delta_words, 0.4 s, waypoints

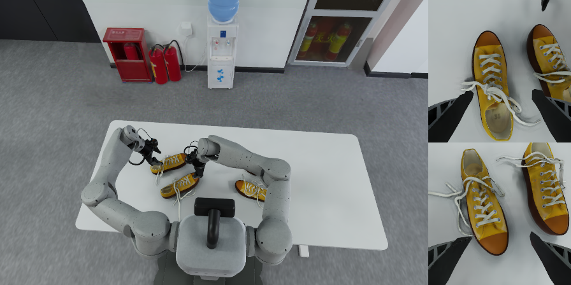R -99 1192 546, -38 93 -3, -20 -5 98, 82. L -274 1193 620, 49 87 2, 27 -12 -96, 81. Camera 1321, 1 86 52, 100 -2 0

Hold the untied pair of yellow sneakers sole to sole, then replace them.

R right 192 down 11 away 63 tipnear 7 cw 17 tipleft 6 open 1 L tipaway 0 open 1
